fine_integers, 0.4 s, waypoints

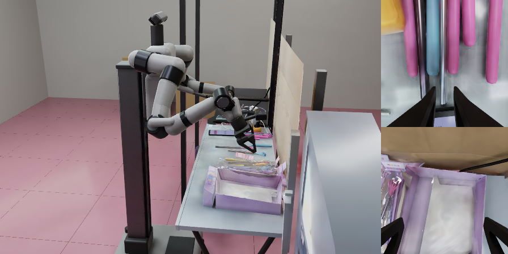R 467 -346 241, 55 1 -83, 0 -100 -1, 89. L 440 384 28, 30 -4 -95, -10 -99 0, 19. Base. Camera 371 -1763 828, -10 93 -34, 99 11 0
46744,-34565,24084,-29999,31,-9012,8924,44019,38385,2768,30802,-1584,4811,1943,0,0,0

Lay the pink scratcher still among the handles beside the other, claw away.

46748,-34583,24101,-29993,38,-9021,8924,44382,38178,1352,30809,-1581,4765,1963,-2,-1,-5
